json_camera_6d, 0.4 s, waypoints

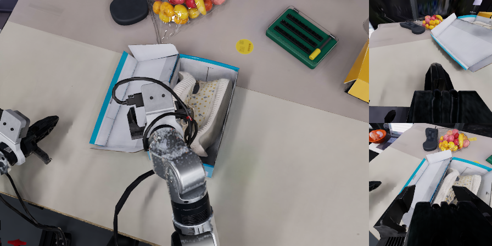R -55 -32 810, -17 -49 85, 98 -18 10, 80. L -279 -7 883, 58 -56 60, 79 56 -24, 0. Camera 883, 0 -38 -93
{"right": {"position": [-0.055, -0.032, 0.810], "rotation": [-0.105, -0.853, -0.512, 0.979, -0.179, 0.096], "gripper": 0.080}, "left": {"position": [-0.279, -0.007, 0.883], "rotation": [0.198, -0.612, -0.766, 0.791, 0.561, -0.243], "gripper": 0.000}}

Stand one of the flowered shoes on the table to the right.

{"right": {"position": [0.054, -0.014, 0.837], "rotation": [0.144, -0.891, -0.431, 0.977, 0.197, -0.079], "gripper": 0.051}, "left": {"position": [-0.279, -0.007, 0.883], "rotation": [0.199, -0.612, -0.766, 0.791, 0.561, -0.243], "gripper": 0.000}}
